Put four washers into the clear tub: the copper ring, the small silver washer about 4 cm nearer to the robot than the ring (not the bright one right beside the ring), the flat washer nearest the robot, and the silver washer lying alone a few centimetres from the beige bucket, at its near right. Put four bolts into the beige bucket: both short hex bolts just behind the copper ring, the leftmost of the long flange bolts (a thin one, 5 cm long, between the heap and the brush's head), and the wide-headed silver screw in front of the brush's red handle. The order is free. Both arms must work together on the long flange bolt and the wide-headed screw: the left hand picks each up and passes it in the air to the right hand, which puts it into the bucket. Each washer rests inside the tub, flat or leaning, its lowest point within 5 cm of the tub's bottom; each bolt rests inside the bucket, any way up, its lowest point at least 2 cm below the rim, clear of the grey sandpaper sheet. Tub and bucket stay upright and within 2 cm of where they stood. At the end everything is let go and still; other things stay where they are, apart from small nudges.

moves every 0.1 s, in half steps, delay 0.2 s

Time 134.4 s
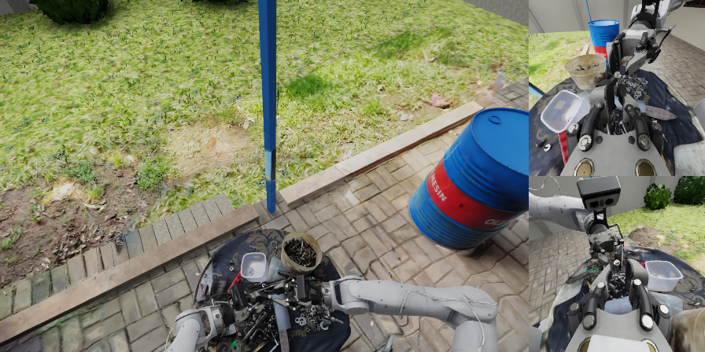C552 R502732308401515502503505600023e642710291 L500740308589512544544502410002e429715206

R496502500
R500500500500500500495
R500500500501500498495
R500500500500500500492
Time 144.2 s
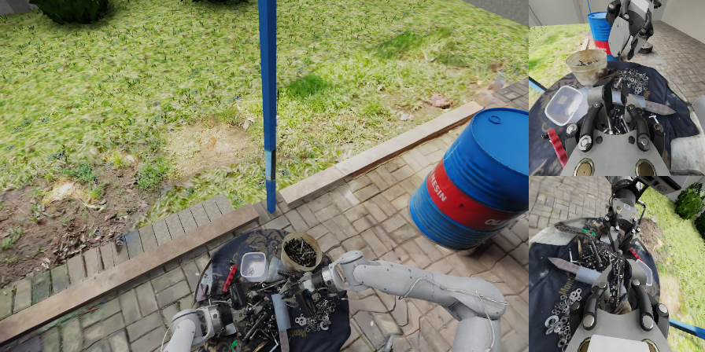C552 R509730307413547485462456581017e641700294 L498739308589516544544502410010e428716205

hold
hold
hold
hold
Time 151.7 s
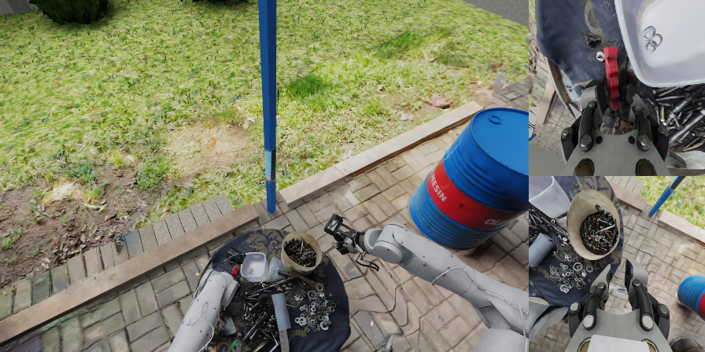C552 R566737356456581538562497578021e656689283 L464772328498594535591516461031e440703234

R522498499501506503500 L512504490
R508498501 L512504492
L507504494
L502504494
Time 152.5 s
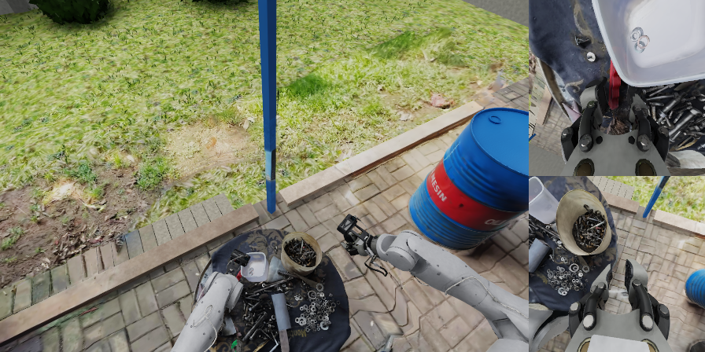C552 R571737356456579542567498574021e661691277 L468772326498594535591517461032e440703234

L499504497
L501504498
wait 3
L497478501
L497458501
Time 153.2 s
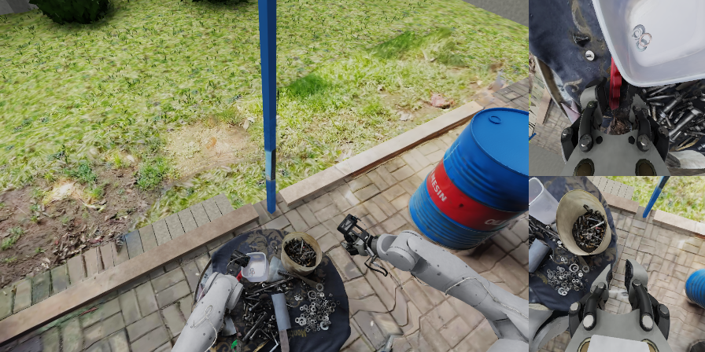C552 R572737356456579542567498574021e661691277 L467773326498594535591517461032e439702233

L487414501510502495500
L478382496519504490500
L450384462534510476500
L435398433547516466500
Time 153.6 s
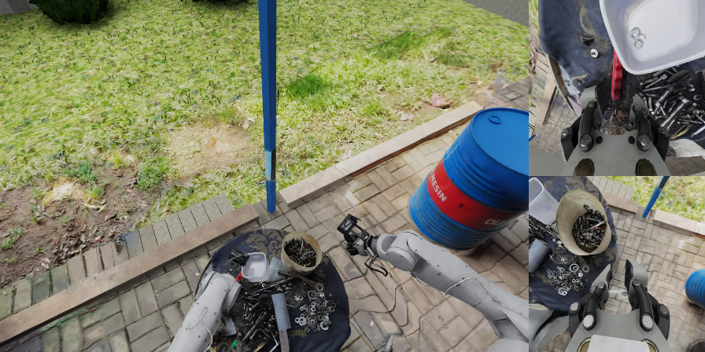C552 R572737356456579542567498574021e661691277 L465760324502592538591515461032e434700225

L416434409544512467500
L422454405542512469500e463500318
L433472415535510475500e486496354
L438480430527506480500
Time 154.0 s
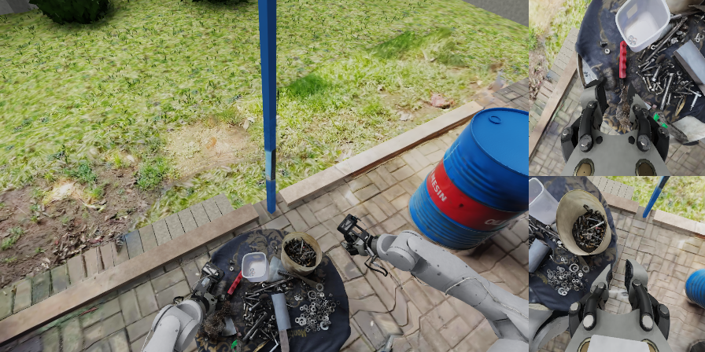C552 R572737356456579542567498574021e661691277 L453746309529572563588506452032e422697197

L462484454518504487500
L468488471510502495500
L488490487
L493492497
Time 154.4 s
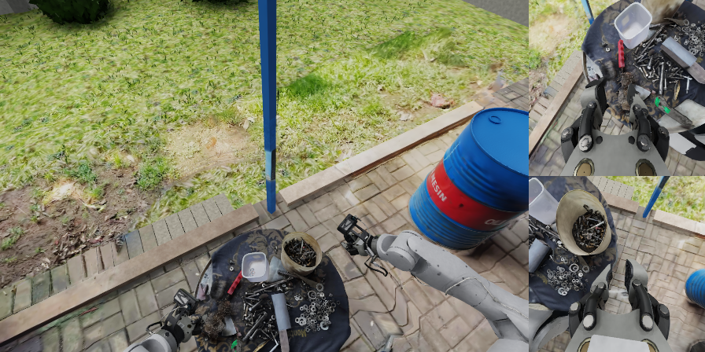C552 R572737356456579542567498574021e661691277 L445744299539559571586504450032e421695179

L497492503
L499492504
L499492504
L499492504
L499494502
hold
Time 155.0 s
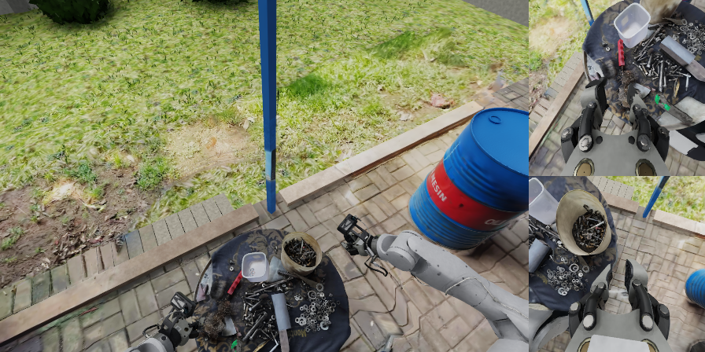C552 R572737356456579542567498574021e661691277 L444743298538559571586504450032e421694178

hold
hold
hold
hold
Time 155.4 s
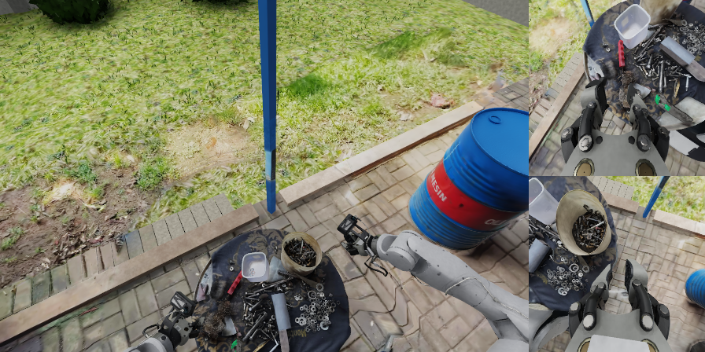C552 R572737356456579542567498574021e661691277 L444743298538558571586505450032e421694178

hold
hold
hold
hold
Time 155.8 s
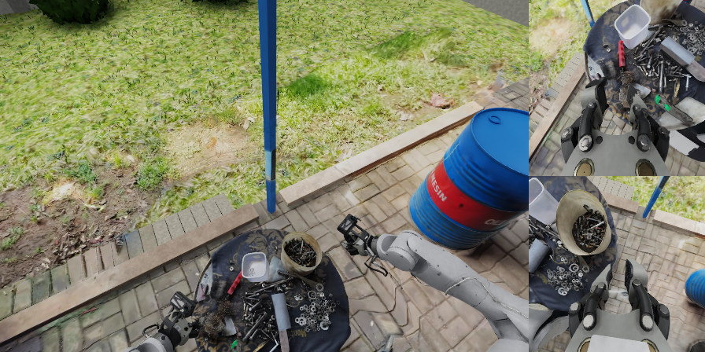C552 R572737356456579542567498574021e661691277 L444743298538558571586505450032e421694178

hold
hold
hold
hold
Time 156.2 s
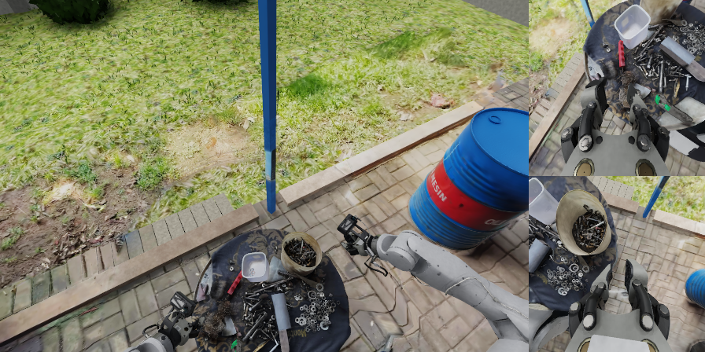C552 R572737356456579542567498574021e661691277 L444743298538558571586505450032e421694178

done
